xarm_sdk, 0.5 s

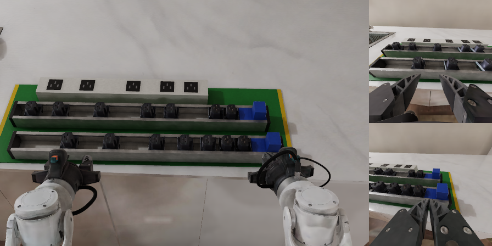R 499 -225 97, 86 12 -49, 12 -99 -2, 0. L 502 240 77, 86 -3 -51, -2 -100 2, 41. Camera -4 -1 884, 61 -2 -79, -2 -100 2
right.set_servo_cartesian([499.2, -225.0, 97.3, -177.8, -60.4, 5.1])
right.set_gripper_position(0)
left.set_servo_cartesian([502.3, 240.3, 77.2, 177.7, -59.6, 1.0])
left.set_gripper_position(453)

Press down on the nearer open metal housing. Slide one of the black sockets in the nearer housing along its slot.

right.set_servo_cartesian([532.2, -260.2, 106.7, -179.6, -54.3, 8.2])
left.set_servo_cartesian([532.7, 276.7, 82.8, 179.5, -52.0, -1.0])
left.set_gripper_position(442)
